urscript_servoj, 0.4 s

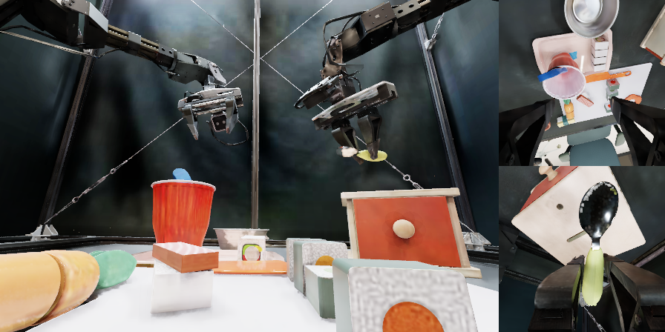R joints -27 -2 12 -11 87 -58, 181 -209 186, 11 -21 -97, 84 55 -3, 18. L joints 41 19 -27 -21 100 -48, 215 92 247, -30 -16 -94, -8 -98 20, 61. Camera -205 2 57, 96 2 27, 1 -100 2
servoj([-0.4773, -0.0266, 0.2109, -0.1879, 1.5205, -1.0155]) # right
rq_move(182) # right
servoj([0.7083, 0.3385, -0.4644, -0.3609, 1.7538, -0.8304]) # left
rq_move(5) # left

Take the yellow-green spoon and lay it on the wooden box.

servoj([-0.5460, -0.0911, 0.3074, -0.1618, 1.4597, -0.9207]) # right
rq_move(255) # right
servoj([0.7217, 0.3109, -0.4357, -0.3580, 1.7427, -0.8240]) # left
rq_move(2) # left
